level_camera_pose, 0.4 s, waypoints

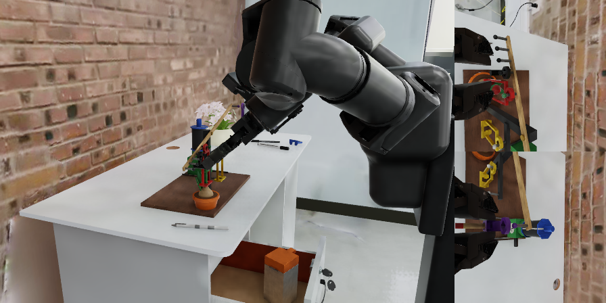R 52 224 1151, -68 70 24, 34 1 94, 18. L -41 274 892, -68 69 25, 34 0 94, 27. Camera 423, 0 27 96, 100 0 0
R513556538432570524534501594018 L490568473432569525534500594027

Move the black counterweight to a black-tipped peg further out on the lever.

R513556538432570524534501594000 L487571474432569524534500594024
